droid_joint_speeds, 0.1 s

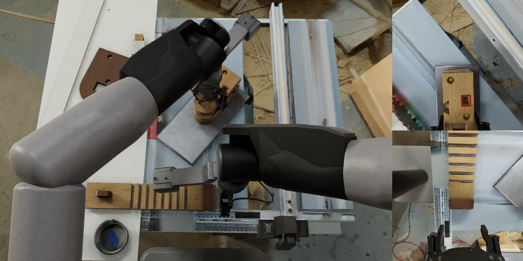R joints 121 14 -129 -109 92 50 19, 316 -23 84, 0 3 -100, 100 0 0, 69. L joints -103 -1 128 -51 -132 65 5, 538 6 80, 7 -5 -100, -62 -78 -1, 55. Camera 172 32 909, 33 0 -95, 1 -100 0

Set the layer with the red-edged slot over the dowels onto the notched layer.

[0.00, 0.00, 0.00, 0.00, 0.00, 0.00, 0.00, 0.00, 0.04, 0.00, 0.01, -0.01, 0.00, -0.05, 0.01, 0.80]
